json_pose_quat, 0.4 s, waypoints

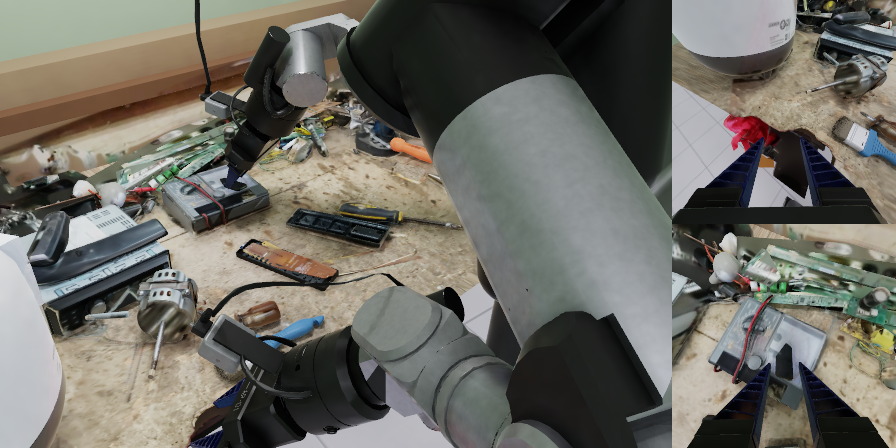R 569 5 57, 55 20 -81, 35 -94 0, 41. L 172 348 59, 71 39 -59, 47 -88 -1, 55. Camera -225 549 637, 57 -58 -59, -71 -70 0
{"right": {"position": [0.569, 0.005, 0.057], "rotation": [0.053, -0.937, -0.170, -0.301], "gripper": 0.041}, "left": {"position": [0.172, 0.348, 0.059], "rotation": [0.114, -0.864, -0.216, -0.440], "gripper": 0.055}}

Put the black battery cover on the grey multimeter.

{"right": {"position": [0.546, -0.004, 0.091], "rotation": [0.052, -0.937, -0.170, -0.301], "gripper": 0.042}, "left": {"gripper": 0.056}}
